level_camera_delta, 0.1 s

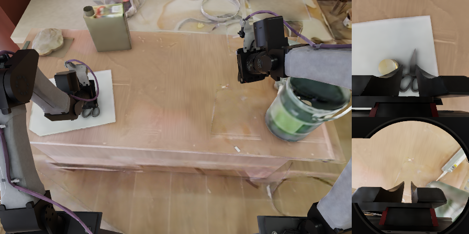R 210 575 477, -14 76 63, 98 -1 22, 20. L -345 737 504, -7 64 77, 100 1 8, 38. Camera 759, -1 87 49, 100 1 0

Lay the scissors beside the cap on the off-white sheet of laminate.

R500500500500500500499 L509479507503503500501
